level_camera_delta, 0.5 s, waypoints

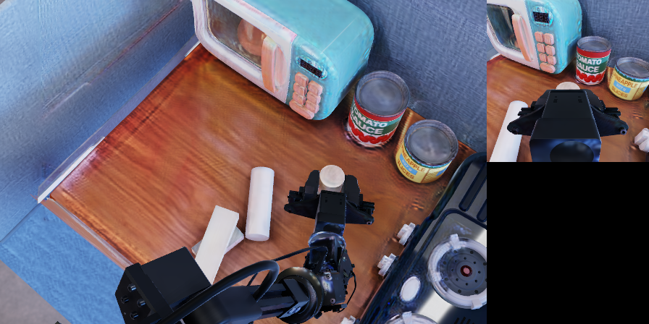R 105 710 292, 14 37 92, 99 1 -15, 29. Camera 778, 0 91 41, 100 0 0

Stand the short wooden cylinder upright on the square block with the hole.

R500507499503499499489
